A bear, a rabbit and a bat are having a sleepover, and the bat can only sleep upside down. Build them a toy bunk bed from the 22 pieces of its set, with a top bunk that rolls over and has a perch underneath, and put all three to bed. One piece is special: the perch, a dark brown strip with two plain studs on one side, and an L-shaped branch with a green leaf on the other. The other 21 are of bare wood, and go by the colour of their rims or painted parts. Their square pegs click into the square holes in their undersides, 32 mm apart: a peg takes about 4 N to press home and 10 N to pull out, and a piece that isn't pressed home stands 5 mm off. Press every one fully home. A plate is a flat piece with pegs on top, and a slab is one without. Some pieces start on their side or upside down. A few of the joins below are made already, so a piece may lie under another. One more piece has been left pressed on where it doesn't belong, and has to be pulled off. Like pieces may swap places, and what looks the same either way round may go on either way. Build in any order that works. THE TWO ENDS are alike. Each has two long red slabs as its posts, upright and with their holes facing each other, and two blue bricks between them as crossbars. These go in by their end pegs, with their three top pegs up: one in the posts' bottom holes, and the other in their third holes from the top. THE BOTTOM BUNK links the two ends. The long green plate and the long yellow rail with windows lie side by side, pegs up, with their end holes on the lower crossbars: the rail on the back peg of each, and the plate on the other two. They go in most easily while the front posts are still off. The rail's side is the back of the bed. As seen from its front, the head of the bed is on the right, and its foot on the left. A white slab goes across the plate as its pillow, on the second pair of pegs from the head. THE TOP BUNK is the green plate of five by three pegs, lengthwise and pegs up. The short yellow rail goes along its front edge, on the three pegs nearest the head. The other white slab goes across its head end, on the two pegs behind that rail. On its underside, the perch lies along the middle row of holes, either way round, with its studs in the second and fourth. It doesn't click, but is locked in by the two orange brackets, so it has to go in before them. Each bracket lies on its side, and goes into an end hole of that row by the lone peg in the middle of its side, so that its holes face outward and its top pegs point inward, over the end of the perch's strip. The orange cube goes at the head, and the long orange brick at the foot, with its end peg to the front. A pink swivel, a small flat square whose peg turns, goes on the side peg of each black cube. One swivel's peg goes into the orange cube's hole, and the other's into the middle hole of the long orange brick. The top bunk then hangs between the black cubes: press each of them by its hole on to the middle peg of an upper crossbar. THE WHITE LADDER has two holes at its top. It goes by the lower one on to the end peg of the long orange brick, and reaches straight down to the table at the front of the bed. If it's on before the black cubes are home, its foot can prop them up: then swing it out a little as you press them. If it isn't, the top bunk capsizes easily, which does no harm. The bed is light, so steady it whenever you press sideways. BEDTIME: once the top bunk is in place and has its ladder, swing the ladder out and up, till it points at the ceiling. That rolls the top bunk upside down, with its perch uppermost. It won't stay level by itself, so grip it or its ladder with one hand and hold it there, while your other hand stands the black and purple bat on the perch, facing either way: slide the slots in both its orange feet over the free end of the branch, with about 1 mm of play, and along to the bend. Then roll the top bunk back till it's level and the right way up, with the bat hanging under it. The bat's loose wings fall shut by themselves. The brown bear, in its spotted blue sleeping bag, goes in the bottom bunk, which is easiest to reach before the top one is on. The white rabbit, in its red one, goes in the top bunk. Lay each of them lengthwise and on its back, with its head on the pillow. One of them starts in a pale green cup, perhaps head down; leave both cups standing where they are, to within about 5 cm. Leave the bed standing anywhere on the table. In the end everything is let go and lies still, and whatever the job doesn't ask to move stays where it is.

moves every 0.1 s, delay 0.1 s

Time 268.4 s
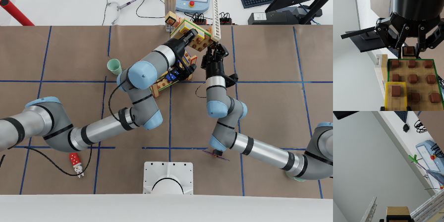C576 R551689371501513599444582490037 L528662364555541573446584492032

R500492447501499500500
R491477448502497500500
R481464451504495500500
R467451460505493500500
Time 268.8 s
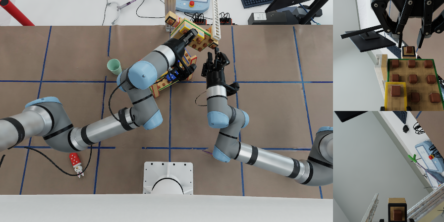C576 R550686360500512599444582490037 L527662364555541573446584492032

R457443468505492500500
R453443480504492501500
R454446491503493501500
R464461503502495501500
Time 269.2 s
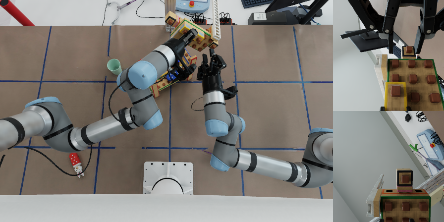C576 R541674352495508600444583490037 L527662364555541573446584492032

R474474512501496501500
R485485515
R491494514
R495497509
